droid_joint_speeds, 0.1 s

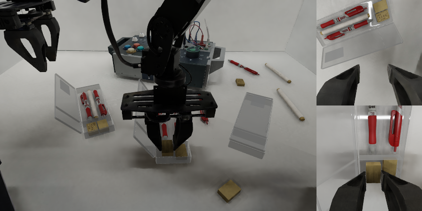R joints 63 19 36 -3 36 65, 146 -6 35, -1 -1 -100, 2 -100 1, 21. L joints -14 -13 42 1 59 72, 247 231 173, 1 0 -100, -100 -4 -1, 40. Camera -104 13 312, 81 0 -59, -1 -100 0

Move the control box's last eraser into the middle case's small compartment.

[0.00, 0.02, -0.01, 0.00, 0.01, -0.01, 0.50, 0.00, 0.00, 0.00, 0.00, 0.00, 0.00, 0.42]
